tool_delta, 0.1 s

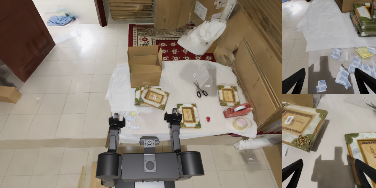R 264 1225 624, 5 49 87, 100 1 -6, 91. L -186 1251 594, 3 50 86, 100 3 -6, 84. Camera 1344, 0 83 55, 100 0 0

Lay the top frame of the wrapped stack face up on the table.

R528481520495487508490 L508513507494488508484
